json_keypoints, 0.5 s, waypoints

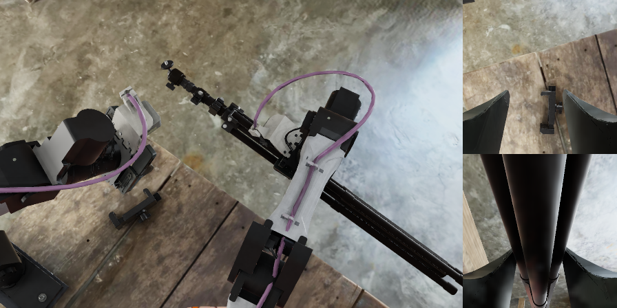R 486 -154 36, -4 13 -99, 100 4 -3, 49. L 298 112 195, 71 -21 -67, -27 -96 1, 58. Camera 142 -196 1143, 25 18 -95, 58 -81 0
{"right": {"points": [490.9, -170.1, 154.6, 452.1, -155.6, 36.9, 520.9, -153.1, 34.6]}, "left": {"points": [213.0, 137.3, 275.7, 287.3, 75.0, 195.0, 308.6, 149.8, 194.3]}}

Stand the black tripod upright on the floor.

{"right": {"points": [516.9, -164.8, 133.9, 514.4, -112.3, 25.4, 539.0, -114.0, 26.8]}, "left": {"points": [263.7, 111.6, 290.8, 351.0, 48.7, 225.0, 371.4, 123.9, 226.2]}}
